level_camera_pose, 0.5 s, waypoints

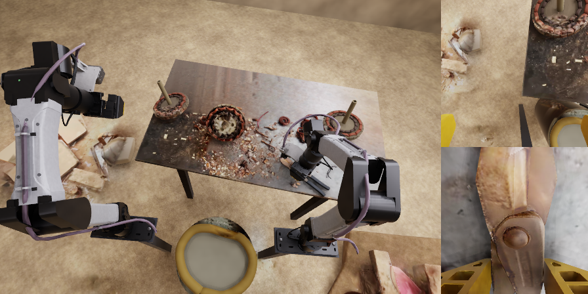R 318 843 338, 0 100 0, 65 0 76, 37. L -330 557 412, 4 89 46, 100 0 -9, 94. Camera 855, 2 89 46, 100 -2 0
R580711334500600500565500576037 L417639353504589546600500491094

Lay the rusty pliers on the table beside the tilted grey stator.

R573699333500600500565500576001
